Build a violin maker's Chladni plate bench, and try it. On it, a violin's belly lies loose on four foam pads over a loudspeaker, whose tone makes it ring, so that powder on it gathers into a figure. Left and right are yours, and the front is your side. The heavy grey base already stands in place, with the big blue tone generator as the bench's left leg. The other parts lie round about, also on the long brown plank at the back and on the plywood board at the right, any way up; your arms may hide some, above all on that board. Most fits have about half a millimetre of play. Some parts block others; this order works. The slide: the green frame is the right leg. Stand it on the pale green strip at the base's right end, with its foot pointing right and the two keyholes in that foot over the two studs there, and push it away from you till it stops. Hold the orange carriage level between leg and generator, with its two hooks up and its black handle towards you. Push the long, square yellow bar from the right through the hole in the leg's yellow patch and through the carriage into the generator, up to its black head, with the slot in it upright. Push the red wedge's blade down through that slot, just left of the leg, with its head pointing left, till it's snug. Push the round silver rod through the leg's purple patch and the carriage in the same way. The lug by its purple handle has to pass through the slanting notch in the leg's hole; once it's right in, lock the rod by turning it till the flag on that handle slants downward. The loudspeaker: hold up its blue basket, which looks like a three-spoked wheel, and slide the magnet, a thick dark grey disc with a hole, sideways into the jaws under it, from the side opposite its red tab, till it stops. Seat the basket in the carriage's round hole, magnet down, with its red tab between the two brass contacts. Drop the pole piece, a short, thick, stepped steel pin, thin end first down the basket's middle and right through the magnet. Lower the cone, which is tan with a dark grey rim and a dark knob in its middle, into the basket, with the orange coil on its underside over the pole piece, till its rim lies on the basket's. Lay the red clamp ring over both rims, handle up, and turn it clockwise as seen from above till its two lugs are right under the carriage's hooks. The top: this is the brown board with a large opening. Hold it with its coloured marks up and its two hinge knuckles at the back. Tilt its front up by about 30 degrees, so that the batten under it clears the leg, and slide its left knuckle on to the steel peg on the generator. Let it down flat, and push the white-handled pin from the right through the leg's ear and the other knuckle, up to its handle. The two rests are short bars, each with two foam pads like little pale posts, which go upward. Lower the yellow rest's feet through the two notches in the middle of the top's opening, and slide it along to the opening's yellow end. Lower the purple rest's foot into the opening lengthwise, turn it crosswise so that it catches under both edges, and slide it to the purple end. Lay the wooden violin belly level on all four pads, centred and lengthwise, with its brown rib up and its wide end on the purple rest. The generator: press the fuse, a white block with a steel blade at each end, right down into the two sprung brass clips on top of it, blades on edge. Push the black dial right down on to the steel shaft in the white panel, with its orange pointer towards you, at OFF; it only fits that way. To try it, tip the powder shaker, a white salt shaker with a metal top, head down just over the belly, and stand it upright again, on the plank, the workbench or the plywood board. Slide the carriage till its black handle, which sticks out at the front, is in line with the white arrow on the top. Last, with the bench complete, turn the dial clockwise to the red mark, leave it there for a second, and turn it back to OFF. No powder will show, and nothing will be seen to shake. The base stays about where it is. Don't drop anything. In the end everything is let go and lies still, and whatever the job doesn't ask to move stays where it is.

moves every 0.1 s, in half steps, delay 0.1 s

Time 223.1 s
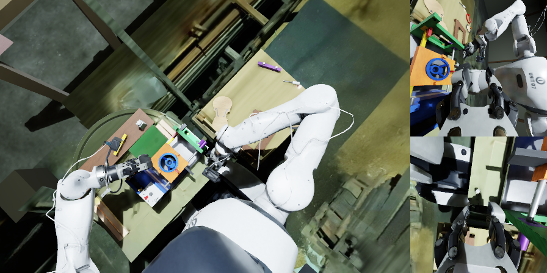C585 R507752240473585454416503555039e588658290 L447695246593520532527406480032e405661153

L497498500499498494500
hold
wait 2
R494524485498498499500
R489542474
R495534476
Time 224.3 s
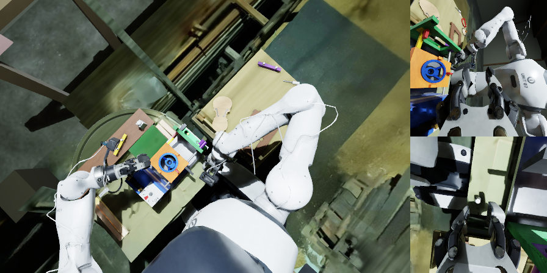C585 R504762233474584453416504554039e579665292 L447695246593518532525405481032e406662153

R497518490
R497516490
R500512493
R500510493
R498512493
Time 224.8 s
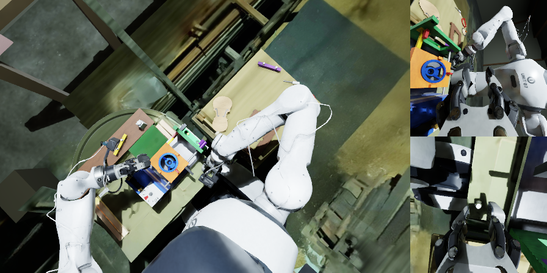C585 R503765232474584453416504554039e576667293 L447695246593518532525405481032e406662153

R498512493
R500508497498500499494
R501506498498500499494
R501504498500500500488
R501502498500500500488
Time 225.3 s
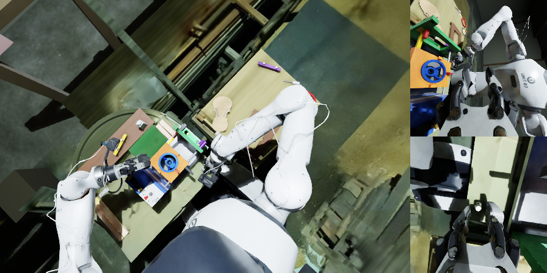C585 R503767231474584453416505554030e575668293 L447695246593518532525405481032e406662153

R501500498500500500488
R501500498500500500488
R501502498500500500488
R501502498500500500491
R501502498500500500493
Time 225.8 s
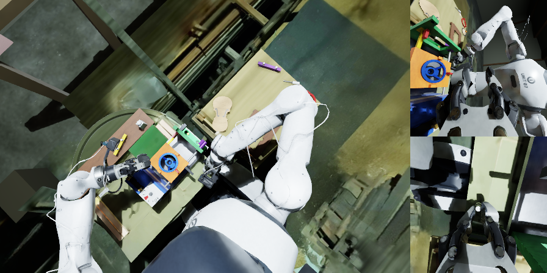C585 R503767231474584453416505554013e575668293 L447695246593518532525405481032e406662153

R501502498500500500495
R501502498500500500495
R501502498500500500504
hold
hold
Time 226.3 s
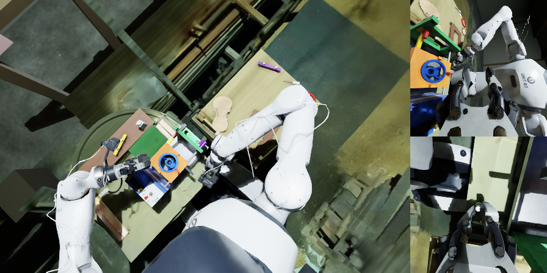C585 R503767231474584453416504554013e576667293 L447695246593518532525405481032e406662153

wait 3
R503470500
R503440500
R487414508503498512500
R473406512506496525500
R471416515507494530500
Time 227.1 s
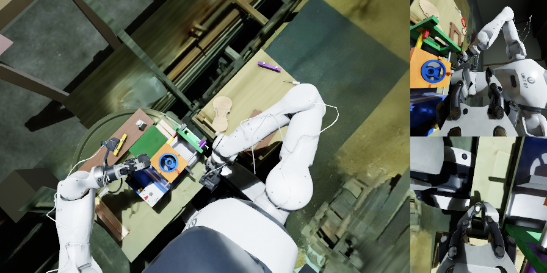C585 R502753231469583454415498553013e582662291 L447695246593518532525405481032e406662153

R468428516508494536500
R470440520509494537500
R471444518508494536500
R468448519508496536500
R468452519508496539500
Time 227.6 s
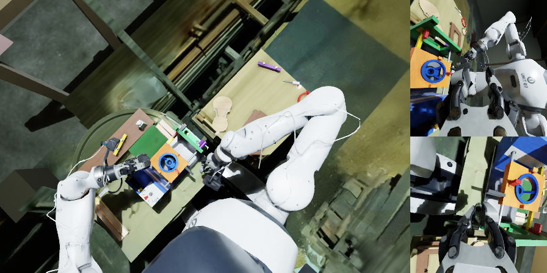C585 R494738235446573457418467546013e594656287 L447695246593518532525405481032e406662153

R472456517509494537500
R477460517509494534500
R476460515506494535500
R476464515506494535500
R477468517507494533500
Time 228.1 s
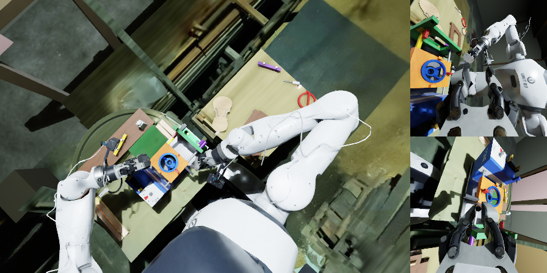C585 R487727239428555458431439539013e600654283 L447695246593518532525405481032e406662153

R477468517507494533500
R475470519509494534500
R477472517509494534500
R476472515509492534500
R476472515507492533500
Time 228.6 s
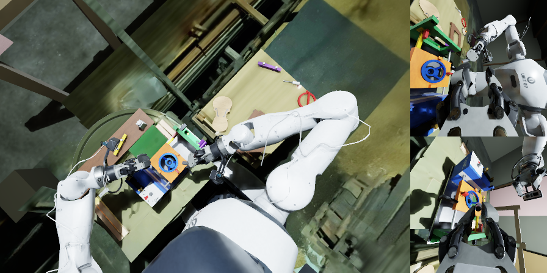C585 R480717243415530456455415528013e598655284 L447695246593518532525405481032e406662153

R475472516507494533500
R473472515509494534500
R473472515509492534500
R473472515508492536500
R474472518508494536500e472530511
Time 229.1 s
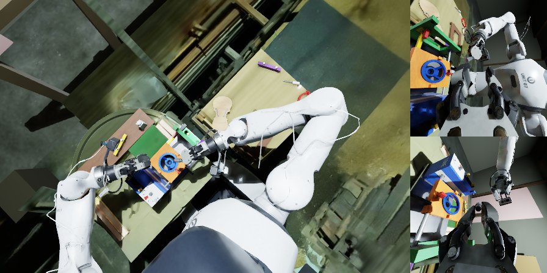C585 R474709246412507452481404521013e592658287 L447695246593518532525405481032e406662153

R473472515509494534500e471532508
R472472517509494534500
R472472517509492534500
R472470517508494536500
R472470517508494536500
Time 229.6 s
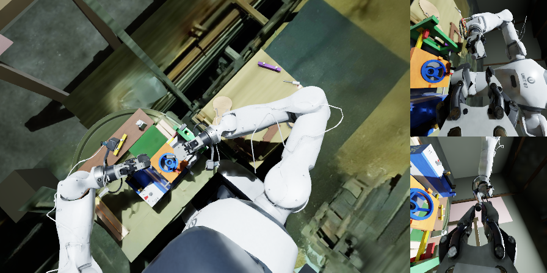C585 R468701250417482447513402513013e584665290 L447695246593518532525405481032e406662153

R483484509507496520500
R491496506e497512498
R498498503e505508496
R499498504
R499498504
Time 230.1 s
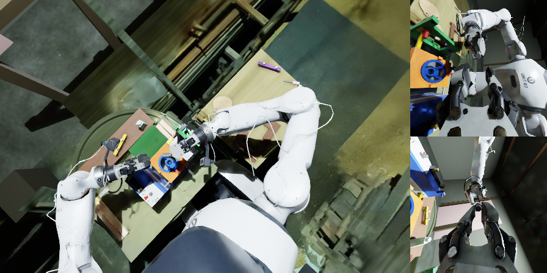C585 R465698251422474444525404511013e579669291 L447695246593518532525405481032e406663153

R499498504
R499498504
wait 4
L523504510
L541506516
L546508515
L527506508
L522506507
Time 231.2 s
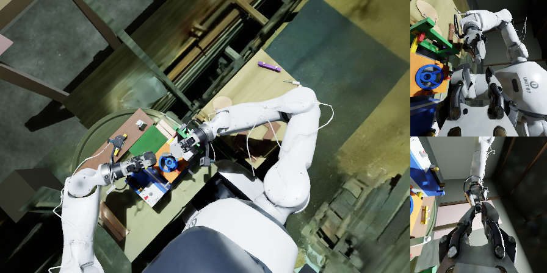C585 R465698251421474444525404510013e579669291 L453695249593518532525405480032e406663154

L524506508
L525506507
L515504504
L512504504
L514506505
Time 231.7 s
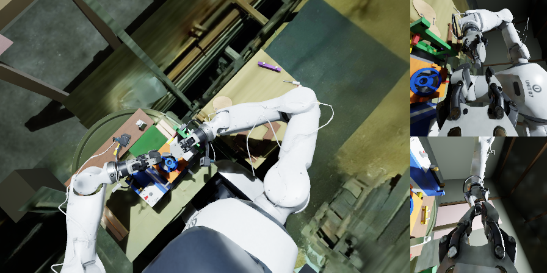C585 R465698251421474444525404510013e579669291 L457696250593518532525405480032e406663155

L516506505e499492504
L516506505e499492504
L516502505
L512500504
L506500502502500501494
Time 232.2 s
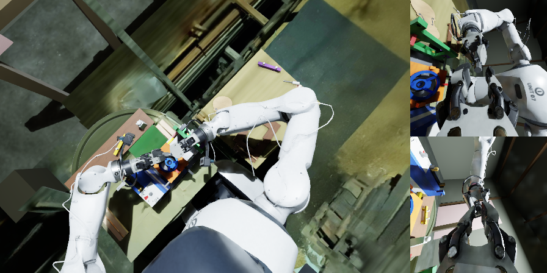C585 R465698251421474444525404510013e579669291 L460697251593518532525405481032e407663156

L502502501502498501494
L502500501500500500488
L500502500500500500488
L500502500500500500488
L500500500500500500490
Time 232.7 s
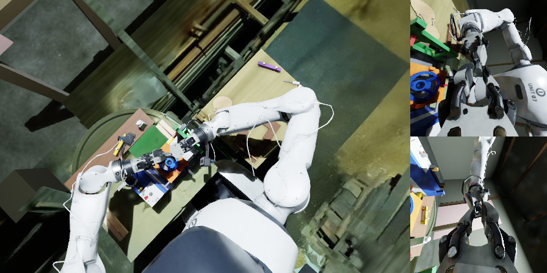C585 R465698251422474444525404510013e579669291 L461697251593518533525405480018e407663156

L500500500500500500491
L500500500500500500494
L502500501500500500494
L502500501500500500504
L500500500
